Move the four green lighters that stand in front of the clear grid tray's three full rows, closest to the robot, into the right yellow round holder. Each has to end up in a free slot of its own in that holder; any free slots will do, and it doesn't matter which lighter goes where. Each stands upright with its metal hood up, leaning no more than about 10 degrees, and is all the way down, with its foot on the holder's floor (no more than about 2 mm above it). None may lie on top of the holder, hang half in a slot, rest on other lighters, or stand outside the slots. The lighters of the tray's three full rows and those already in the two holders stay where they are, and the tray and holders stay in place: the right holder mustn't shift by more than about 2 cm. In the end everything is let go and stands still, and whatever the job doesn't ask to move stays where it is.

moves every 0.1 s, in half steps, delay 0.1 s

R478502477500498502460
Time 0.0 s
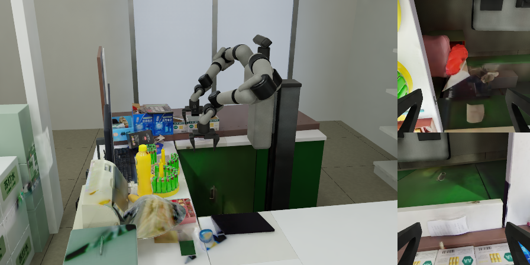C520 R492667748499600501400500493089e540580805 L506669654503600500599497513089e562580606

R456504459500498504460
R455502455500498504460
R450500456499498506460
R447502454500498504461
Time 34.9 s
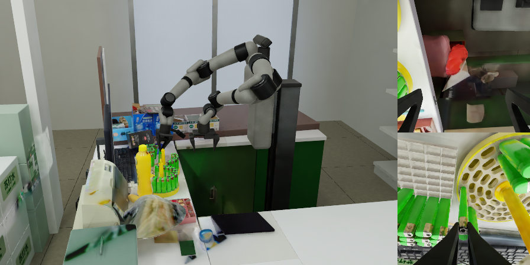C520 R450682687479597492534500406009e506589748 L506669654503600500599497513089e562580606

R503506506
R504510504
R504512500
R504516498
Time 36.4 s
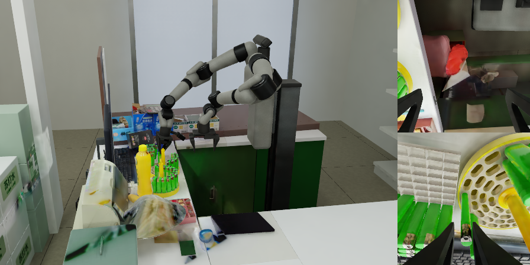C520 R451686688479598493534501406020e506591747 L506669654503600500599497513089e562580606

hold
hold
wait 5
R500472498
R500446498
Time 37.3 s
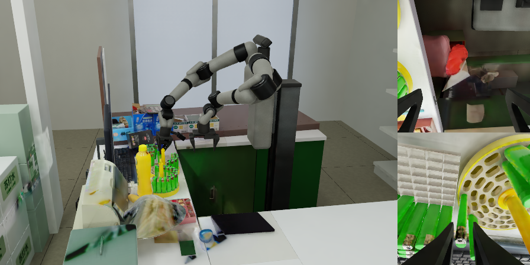C520 R451686687480598493535500406020e506591747 L506669654503600500599497513089e562580606

R494446501498516504500
R489466511498534504500
R492482517498542502500
R494484519498542502500
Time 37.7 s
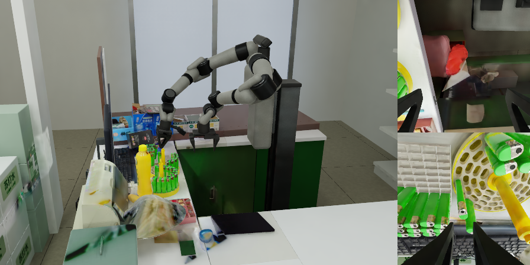C520 R451677686478597492521497402020e506586751 L506669654503600500599497513089e562580606

R493486523500542502500
R493492529500542500500
R493496531498542500500
R495500532498540500500
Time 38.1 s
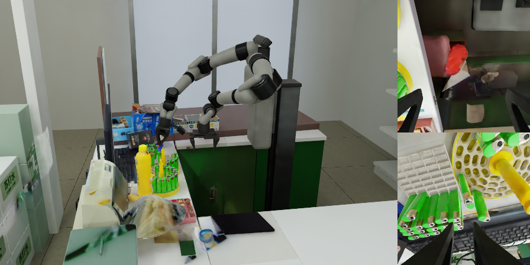C520 R450674688476597495493493401020e507585756 L506669654503600500599497513089e562580606

R497504532500540500500
R499504530500542500500
R501506528498542498500
R501508528498540498500
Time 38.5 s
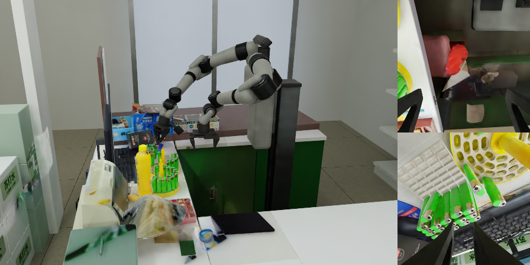C520 R448673692474597499465490407020e508585760 L506669654503600500599497513089e562580606

R501508530498542498500
R501506528498542498500
R503506526498540496500
R501506526496540496500
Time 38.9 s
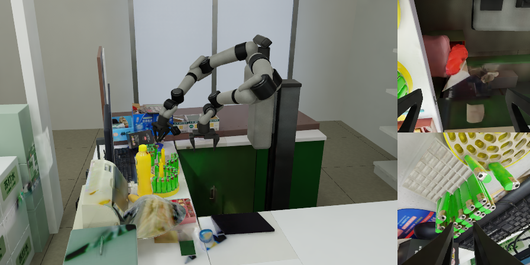C520 R447673697474597503440487421020e508586762 L506669654503600500599497513089e562580606

R503506526496542498500
R499502524496542498500
R500500522496542498500
R500500520496542498500
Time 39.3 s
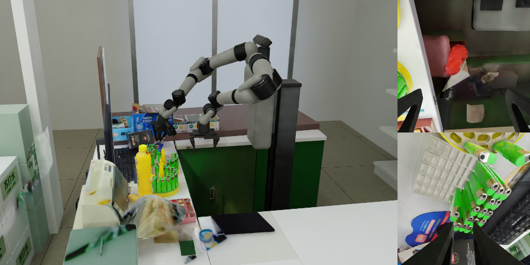C520 R446674702476597508420485441020e508588762 L506669654503600500599497513089e562580606

R504504519494540497500
R504506515494540497500
R503512508494534497500
R502516504496526498500
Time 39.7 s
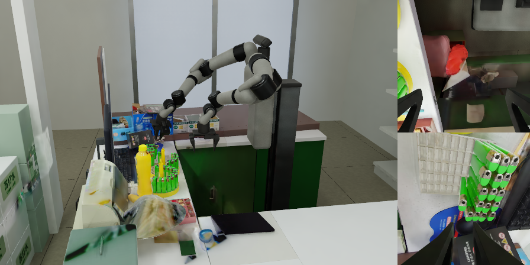C520 R445674707479597511407484466020e508591762 L506669654503600500599497513089e562580606

R498516504496520500500
R498514504498512500500
R500512500
R500512500
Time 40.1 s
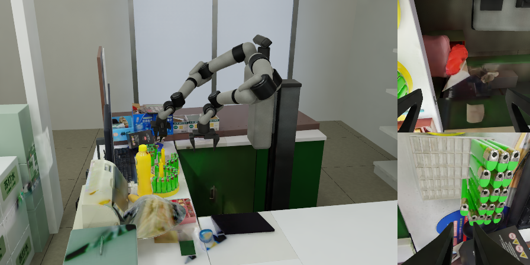C520 R445677708480597511404483476020e507594761 L506669654503600500599497513089e562580606

R498512502
R496512502
R498508500
R498504498
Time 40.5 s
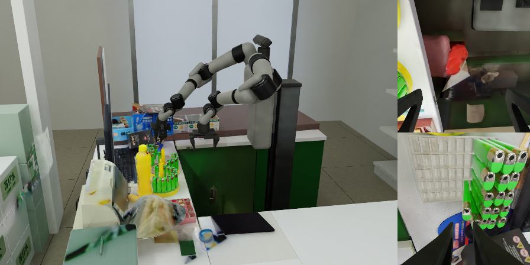C520 R445680708481597512404484478020e507595760 L506669654503600500599497513089e562580606

hold
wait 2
R496504500
R492508501496502500500
R492516501
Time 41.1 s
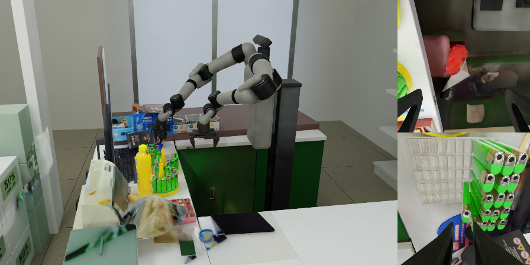C520 R445680708481598511404484478020e507596760 L506669654503600500599497513089e562580606

R496520504
R498522502
R498516498
R496512498
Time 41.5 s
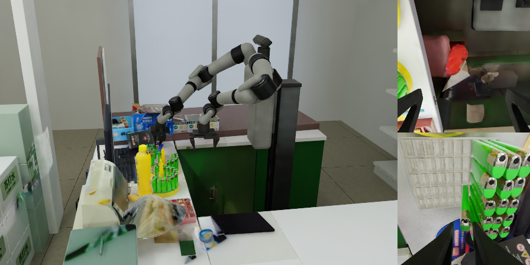C520 R444684708482598510404484479020e507598759 L506669654503600500599497513089e562580606

R496510500
R498506500
R498508498
R496508498
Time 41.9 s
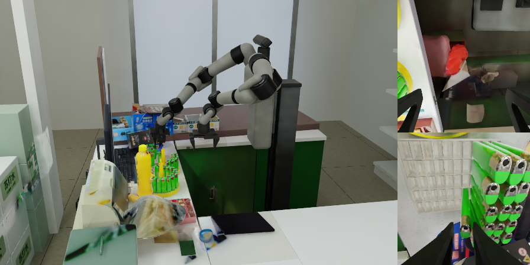C520 R444686708482598510404484479020e507599759 L506669654503600500599497513089e562580606

R498508500
R498502500500500500486
R498500500500500500486
R498500500500500500494
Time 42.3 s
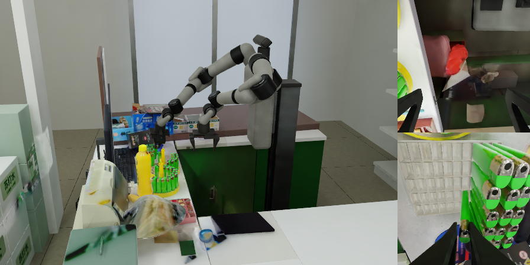C520 R443687708482598510404484479011e507600758 L506669654503600500599497513089e562580606

hold
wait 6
R504476500
R508452501
R512434499502488498500
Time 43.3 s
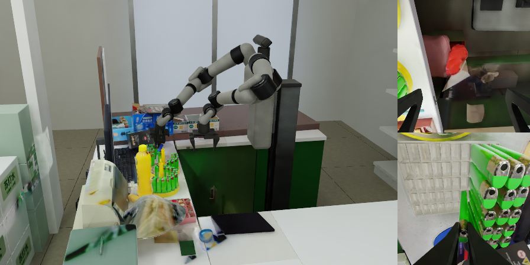C520 R443685707481598509404483478009e507599759 L506669654503600500599497513089e562580606

R511434507504478498500
R513448513506468497500
R513456513507464495500
R511456511507462495500
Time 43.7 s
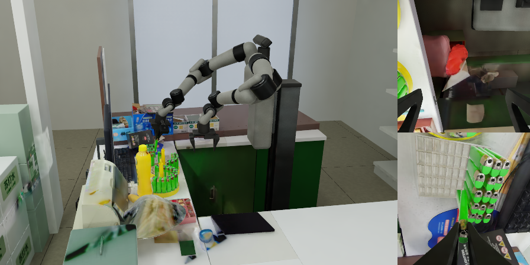C520 R444672706480598507409484461009e508590763 L506669654503600500599497513089e562580606

R511456509507462495500
R516460504506462497500
R518464498506462497500
R526472487507460495500
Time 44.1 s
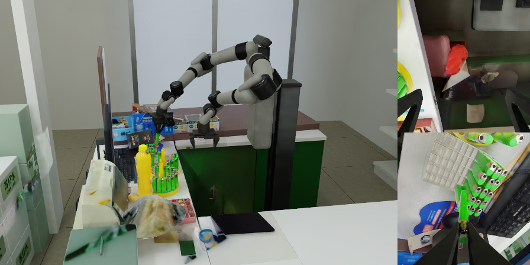C520 R447664705481598504423488437009e510582767 L506669654503600500599497513089e562580606

R524478481507460495500
R527488475506460497500
R527494471506462497500
R528500469507462495500
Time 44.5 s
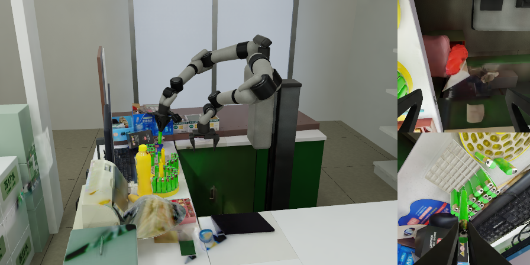C520 R451660700483598502443492418009e510579768 L506669654503600500599497513089e562580606

R528504465507460495500
R520512468504462496500
R515518470504462496500
R509530473504462496500
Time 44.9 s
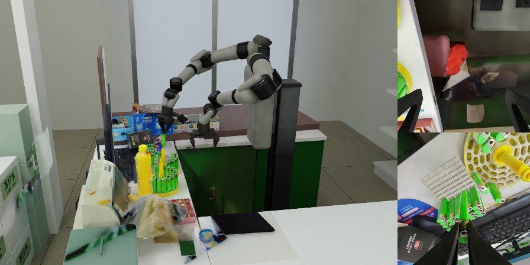C520 R456662694485599501469497405009e509579764 L506669654503600500599497513089e562580606

R505534472504460496500
R499540476502464496500
R498538480500470496500
R500530484500478496500
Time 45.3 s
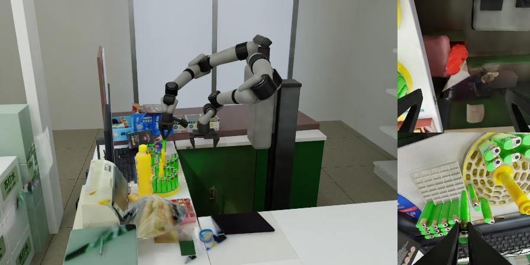C520 R456669690487599501495501400009e507584758 L506669654503600500599497513089e562580606

R501524490498490498500
R501520492
R500520496
R500518500
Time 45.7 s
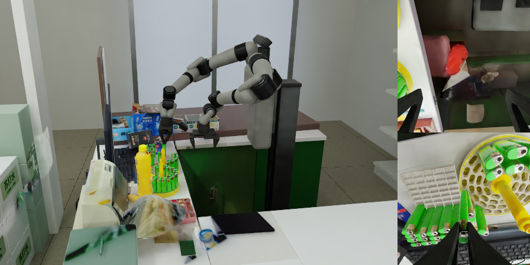C520 R456673688489599500502500400009e506587755 L506669654503600500599497513089e562580606

R502514498
R502512498
R500514500
R500514500
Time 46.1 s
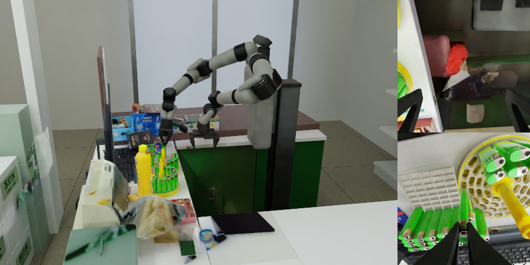C520 R456676688489599500502500400009e506589754 L506669654503600500599497513089e562580606

R500512500
R500506498
hold
hold
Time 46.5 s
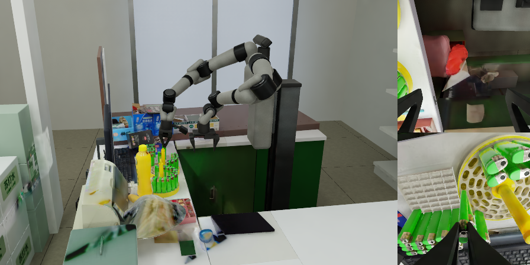C520 R455677688489599500502500400009e506590754 L506669654503600500599497513089e562580606

hold
hold
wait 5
R502504504
R503506506
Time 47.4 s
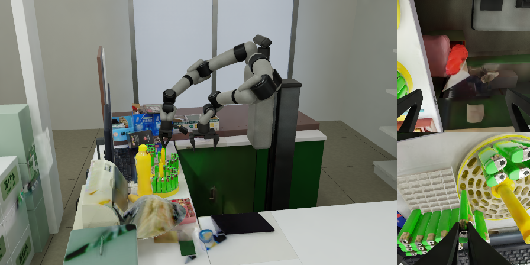C520 R455677688489599499502499400009e506590754 L506669654503600500599497513089e562580606

R505508509
R504504504
R504508504
R502510502
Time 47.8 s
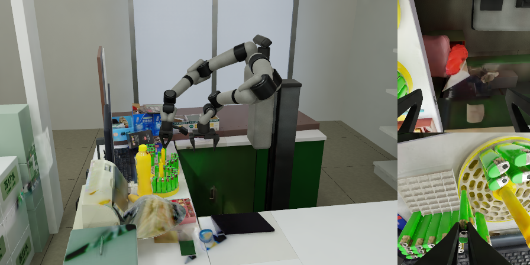C520 R456678688489599499502499400009e506590754 L506669654503600500599497513089e562580606

R502514502
R502514502
R502514502
R500510504
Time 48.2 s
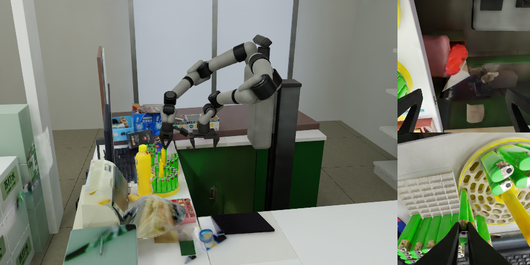C520 R456680689489599499502499400009e506591754 L506669654503600500599497513089e562580606

R500510502
R500510500
R500510500
R502508498
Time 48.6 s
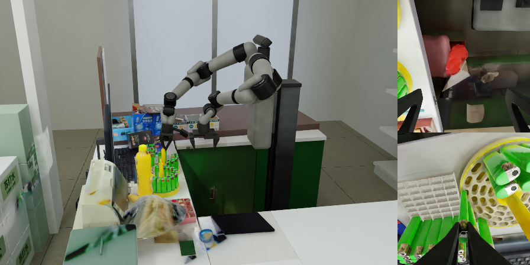C520 R456682689488599499502499400009e506592754 L506669654503600500599497513089e562580606

R506506497
R505506494
R505508492
R503508494
